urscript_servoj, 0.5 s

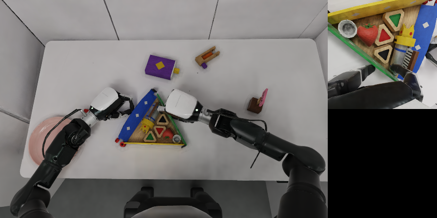R joints -34 -33 61 -1 -43 -8 -2, 395 -1 51, 11 32 -94, 28 90 34, 30, tips -12 127 171, -9 180 168, -14 119 104, -35 126 109, -55 129 107. L joints -17 39 -34 9 22 -19 -6, 426 138 26, -5 -61 -79, 79 -51 34, 0, tips 2 140 169, -1 161 165, 10 120 106, 31 124 110, 49 127 105. Camera 150 -7 849, 32 2 -95, -2 -100 -3
servoj([-0.6009, -0.5747, 1.0706, -0.0206, -0.7476, -0.1372, -0.0359]) # right
rq_move(174) # right
set_thumb([-0.012, 0.127, 0.171]) # right
set_index([-0.009, 0.180, 0.168]) # right
set_middle([-0.014, 0.119, 0.104]) # right
set_ring([-0.035, 0.126, 0.109]) # right
set_little([-0.055, 0.129, 0.107]) # right
servoj([-0.3051, 0.6875, -0.5974, 0.1599, 0.3769, -0.3267, -0.1077]) # left
rq_move(255) # left
set_thumb([0.002, 0.140, 0.169]) # left
set_index([-0.001, 0.161, 0.165]) # left
set_middle([0.010, 0.120, 0.106]) # left
set_ring([0.031, 0.124, 0.110]) # left
set_little([0.049, 0.127, 0.105]) # left

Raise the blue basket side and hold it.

rq_move(182) # right
servoj([-0.2988, 0.6907, -0.6164, 0.1342, 0.3831, -0.2924, -0.0976]) # left
